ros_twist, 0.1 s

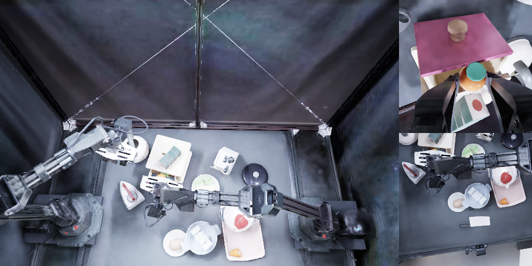R 148 140 104, 51 19 -84, 14 94 30, 32. L 166 274 222, 3 -3 -100, 26 97 -3, 28. Camera -220 1 1242, 45 -1 -89, 2 -100 2

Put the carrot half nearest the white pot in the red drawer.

right_twist: {linear: {x: 0.026, y: 0.006, z: -0.009}, angular: {x: 0.00, y: -0.03, z: -0.05}}
right_gripper: {position: 0.000}
left_twist: {linear: {x: 0.000, y: 0.000, z: 0.000}, angular: {x: 0.00, y: 0.00, z: 0.00}}
left_gripper: {position: 0.028}
